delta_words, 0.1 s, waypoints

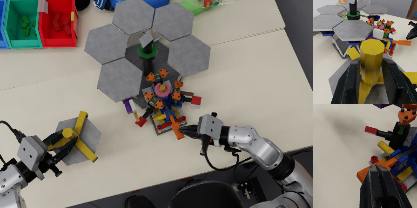R 70 819 193, -90 38 21, 23 0 97, 0. L -196 707 153, 67 26 70, 72 -2 -69, 23. Camera 929, 0 95 31, 100 0 0

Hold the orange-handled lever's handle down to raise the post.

R left 3 up 1 near 2 tipaway 0 L right 32 up 34 away 34 tipaway 1 ccw 1 tipleft 1 close 23
